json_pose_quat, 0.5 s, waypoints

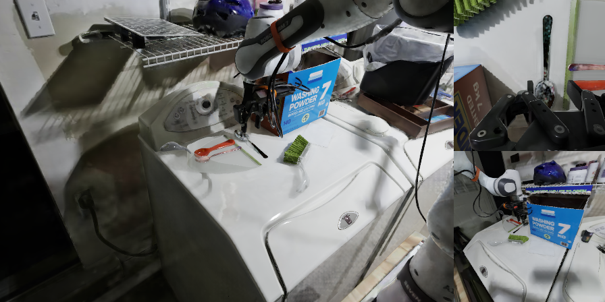R 621 -36 66, 0 0 -100, 5 100 0, 51. Camera 5 511 539, 66 -48 -57, -57 -82 3
{"arm": {"position": [0.621, -0.036, 0.066], "rotation": [0.001, -0.023, -1.000, 0.001], "gripper": 0.051}}

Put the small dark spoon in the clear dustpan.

{"arm": {"position": [0.626, -0.033, 0.062], "rotation": [0.003, -0.023, -1.000, -0.001], "gripper": 0.050}}
